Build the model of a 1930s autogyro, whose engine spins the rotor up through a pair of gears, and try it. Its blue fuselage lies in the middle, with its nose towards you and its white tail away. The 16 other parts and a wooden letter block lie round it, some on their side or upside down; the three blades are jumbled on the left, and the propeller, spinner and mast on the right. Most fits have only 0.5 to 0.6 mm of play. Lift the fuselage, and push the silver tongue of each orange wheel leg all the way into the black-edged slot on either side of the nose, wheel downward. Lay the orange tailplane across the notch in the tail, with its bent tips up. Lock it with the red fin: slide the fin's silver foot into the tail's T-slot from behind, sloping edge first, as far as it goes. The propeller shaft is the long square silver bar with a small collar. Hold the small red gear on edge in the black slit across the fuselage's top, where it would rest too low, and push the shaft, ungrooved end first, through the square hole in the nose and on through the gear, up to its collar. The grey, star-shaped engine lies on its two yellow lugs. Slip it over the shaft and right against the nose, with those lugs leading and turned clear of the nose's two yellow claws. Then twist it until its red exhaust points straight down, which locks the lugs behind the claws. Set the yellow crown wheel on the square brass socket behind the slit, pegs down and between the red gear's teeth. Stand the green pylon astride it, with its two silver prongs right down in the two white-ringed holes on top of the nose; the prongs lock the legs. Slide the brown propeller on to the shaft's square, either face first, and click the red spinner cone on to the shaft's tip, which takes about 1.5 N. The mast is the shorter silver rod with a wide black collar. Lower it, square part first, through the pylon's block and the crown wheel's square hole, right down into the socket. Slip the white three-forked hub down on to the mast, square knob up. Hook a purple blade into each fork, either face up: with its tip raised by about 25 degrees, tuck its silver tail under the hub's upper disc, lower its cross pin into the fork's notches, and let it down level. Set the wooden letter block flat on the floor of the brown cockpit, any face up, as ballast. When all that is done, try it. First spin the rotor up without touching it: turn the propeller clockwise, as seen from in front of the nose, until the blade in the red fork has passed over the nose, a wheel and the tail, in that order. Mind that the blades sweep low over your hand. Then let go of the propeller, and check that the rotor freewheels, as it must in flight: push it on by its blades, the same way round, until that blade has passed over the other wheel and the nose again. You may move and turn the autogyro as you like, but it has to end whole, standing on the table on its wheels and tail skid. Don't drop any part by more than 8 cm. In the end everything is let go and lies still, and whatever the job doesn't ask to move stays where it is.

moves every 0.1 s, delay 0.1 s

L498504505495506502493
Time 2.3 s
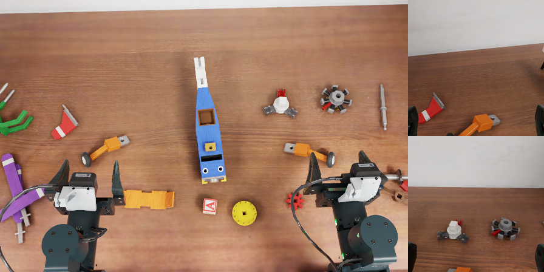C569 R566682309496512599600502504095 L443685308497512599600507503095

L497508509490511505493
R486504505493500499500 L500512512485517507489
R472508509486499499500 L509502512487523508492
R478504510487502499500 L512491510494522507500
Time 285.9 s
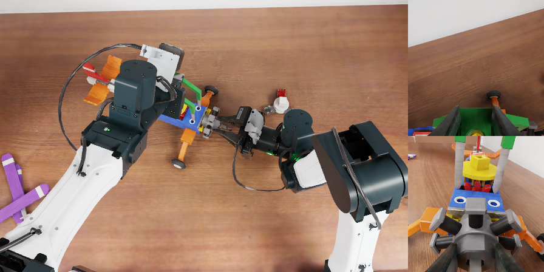C569 R508706335409517538537492592030 L486674351531552580594498465026

L498499500503501502490
L498496500503501502490
L499492500504501501490
L499492500504501501490
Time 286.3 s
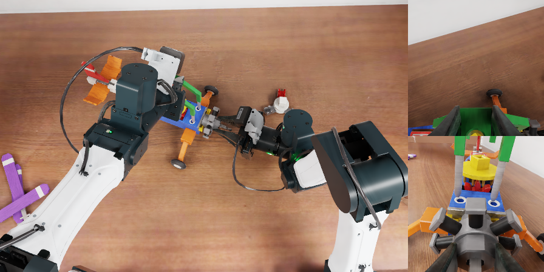C569 R508706335409517538537492592030 L486676350531552580594499465026

L499491500504501501490
L499491501504501501490
L498491500503501501490
L498492500
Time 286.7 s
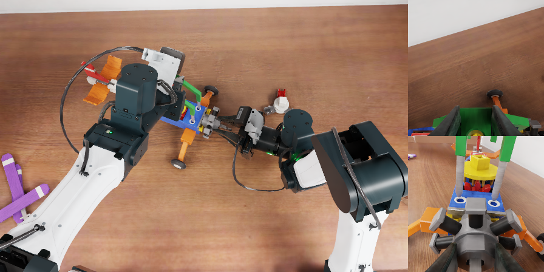C569 R508706335409517538537492592030 L486676351531552580593500464026

L498493500
L499493500
L499493499
L499494500
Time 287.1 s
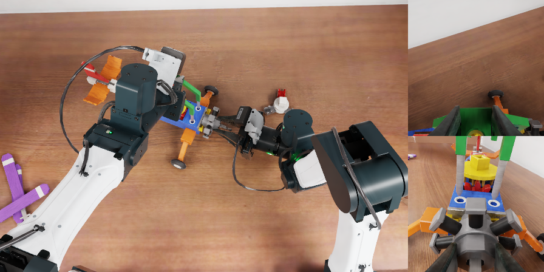C569 R508706335409517538537492592030 L486675351531551580593501464026

L499496500
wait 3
L500501501
L500503502499499500490
L499505502
L499507503498499499490
L499507503
L499507503
L499507503
L499507503
L499507503
L499507503
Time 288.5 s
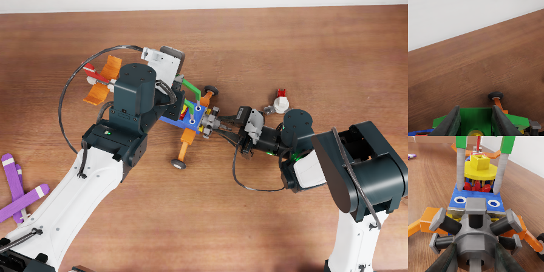C569 R508706335409517538537492592030 L486674351531550581593501464026

L500507502
L501505502
L501503501
L501503500
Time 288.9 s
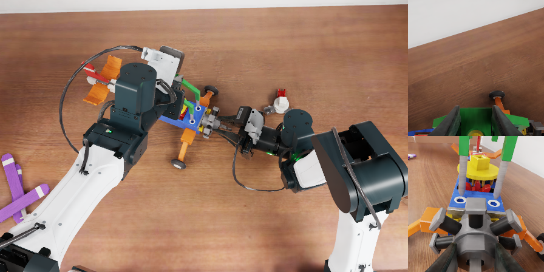C569 R508706335409517538537492592030 L485676351530551580594500465026

L500503499
L500502499
L500503499
L500503499
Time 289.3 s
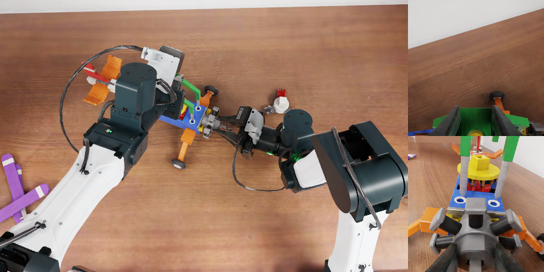C569 R508706335409517538537492592030 L485676352530551580594500465026

L500505499
L500507499
L500506499
L500504499
hold
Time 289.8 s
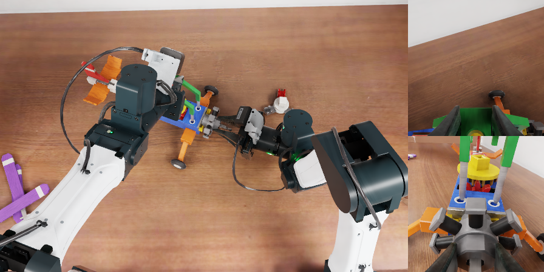C569 R508706335409517538537492592030 L485677351531551580594500465026

hold
L500503499
L500505499
L500504500
L500503500
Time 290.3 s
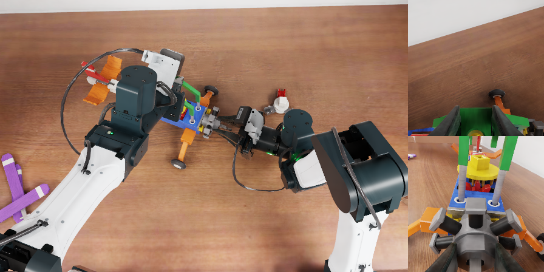C569 R508706335409517538537492592030 L485678351531551580594500465026

hold
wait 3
L500505500
L500510500
L500515499
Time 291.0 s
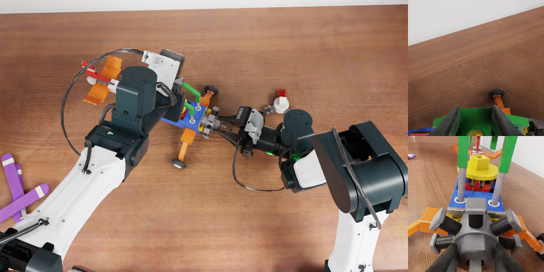C569 R508706336409517539538491592030 L485679351531551581593499464026

L500518499
L500516499
L500513499
L500511499
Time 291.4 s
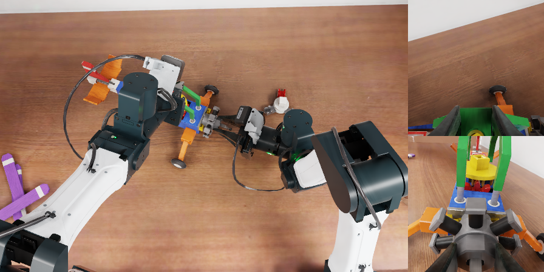C569 R508706336409517539538491592030 L485683351531551580593500464026

L500510499
L500509499
L500510499
L500508499
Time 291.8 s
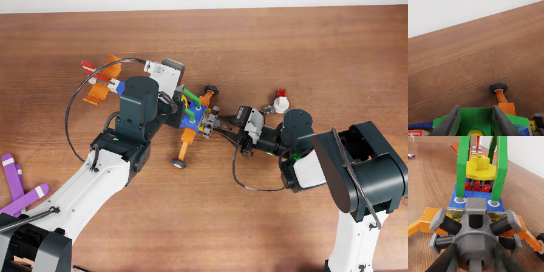C569 R508706336409517539538491592030 L485686351531551581593500465026

L500506499
L500503499
L500503499
L500503499
L500502499
L500501499
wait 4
R500500500500499500523 L500501500499500501523
R500500500500499500523 L500501500499500500523
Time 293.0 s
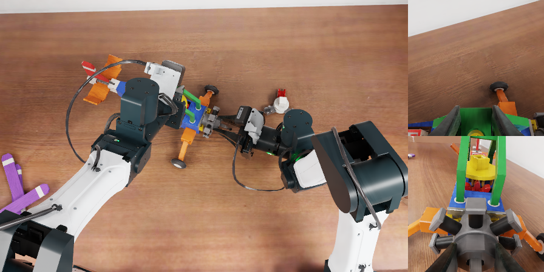C569 R508706336409517539538491592031 L485687351531551580593500465027

R500500500500499500520 L500500500500500500519
L500497501
L500497501
L500497501
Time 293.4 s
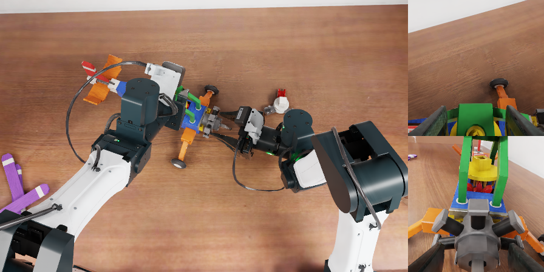C569 R508706335409517538537491593052 L485688351530552580593500465047

L500497501
R507500498 L499495497
R514499495 L497493493
R524497489500501500500 L495489488
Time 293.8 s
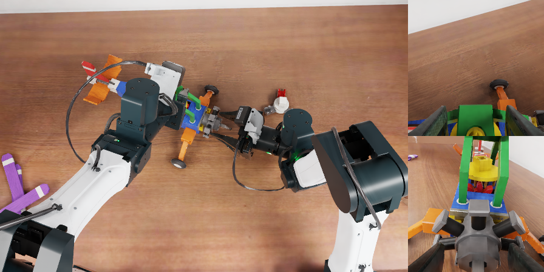C569 R508706335409517537536492593052 L485688351531552580593500465047

R534494485 L493485483
R532487485497504500500 L491479479
R526480488495506500500 L490479475
R519479491492508501500 L492484482
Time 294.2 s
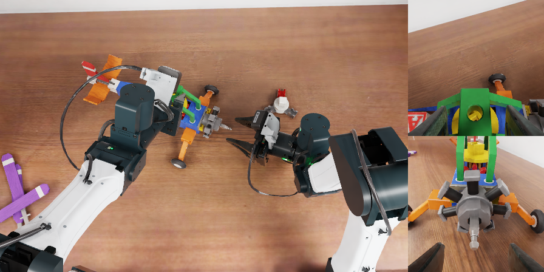C569 R517707332410521539540498592052 L483685346530552580593500465047

R517481494491510501500 L496490491
R519484496488513501500 L498498496
R521486498486516501500 L498501496
R523486499485518501500 L498500496
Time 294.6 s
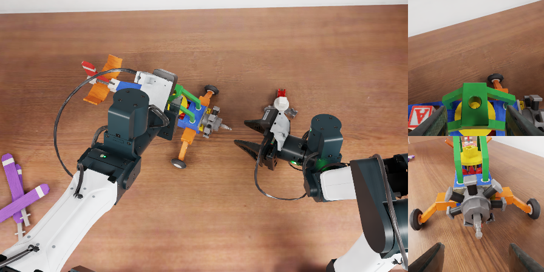C569 R522703329414526543547510588052 L482681343531551581593500465047

R524487499484519501500 L498500497
R526488499483521501495 L498498498
R527488500484522501495 L498497499
R527489500484522502500 L499498499
